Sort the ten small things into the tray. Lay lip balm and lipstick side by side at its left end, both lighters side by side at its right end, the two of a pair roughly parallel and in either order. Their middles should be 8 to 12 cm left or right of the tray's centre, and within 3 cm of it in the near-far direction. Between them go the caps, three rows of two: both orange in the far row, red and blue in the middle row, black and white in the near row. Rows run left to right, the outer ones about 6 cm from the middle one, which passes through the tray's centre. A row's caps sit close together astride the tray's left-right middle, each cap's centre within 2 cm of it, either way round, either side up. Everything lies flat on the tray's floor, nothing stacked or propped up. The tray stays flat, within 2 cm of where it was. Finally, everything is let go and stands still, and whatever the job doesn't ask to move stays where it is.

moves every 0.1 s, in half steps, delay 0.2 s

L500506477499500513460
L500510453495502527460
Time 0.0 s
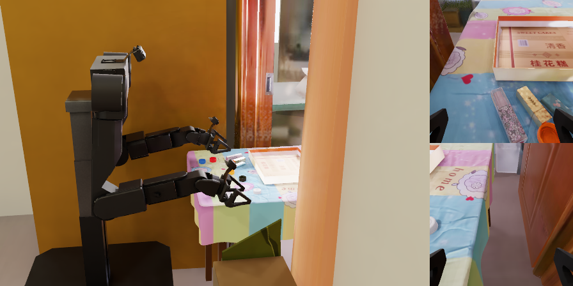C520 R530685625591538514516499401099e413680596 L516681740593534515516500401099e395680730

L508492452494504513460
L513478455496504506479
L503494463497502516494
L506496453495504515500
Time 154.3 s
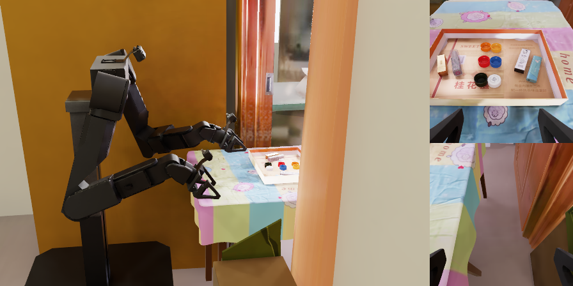C520 R504673610582556512514500401099e394673583 L530667700589543513515499401070e435672740

L497496503
hold
hold
hold
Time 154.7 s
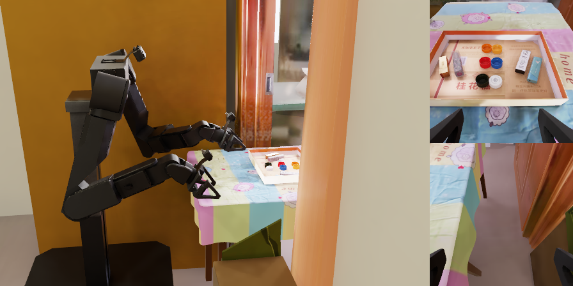C520 R504673610582556512514500401099e394673583 L530667701590542513515500401070e435672741

hold
hold
hold
hold
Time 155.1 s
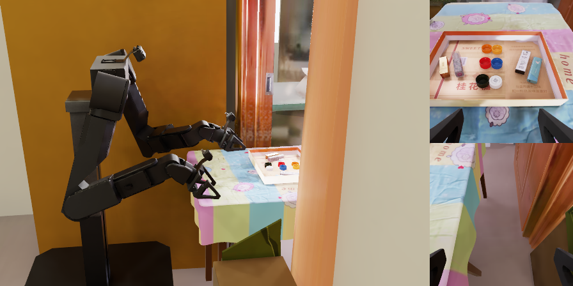C520 R504673610582556512514500401099e394673583 L530667701590542513515500401070e435672741

hold
hold
hold
hold
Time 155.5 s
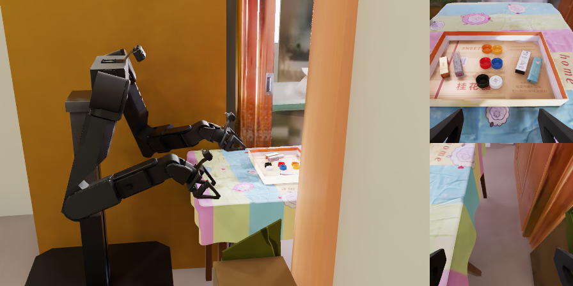C520 R504673610582556512514500401099e394673583 L530666701590542513515500401070e435672741

hold
hold
hold
hold
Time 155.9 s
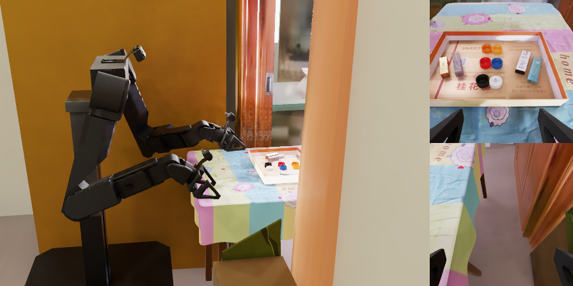C520 R504673610582556512514500401099e394673583 L530666701590542513515500401070e435672741

done
